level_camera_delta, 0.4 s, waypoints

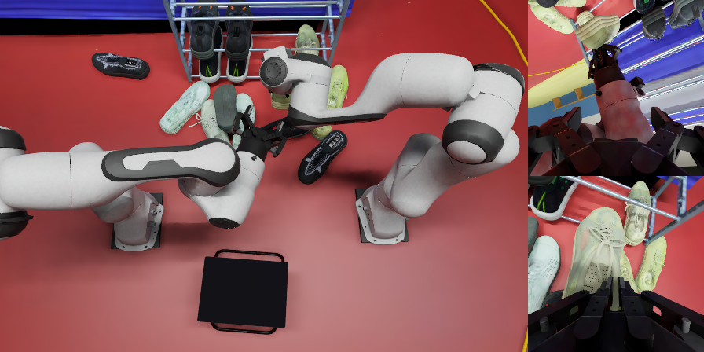R 90 1004 660, 19 87 46, 94 -30 18, 7. L 10 845 458, 29 22 93, -87 -36 35, 85. Camera 1293, 1 95 32, 100 -1 0

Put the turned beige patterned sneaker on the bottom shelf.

R499598616516498501493 L500500500500500500500
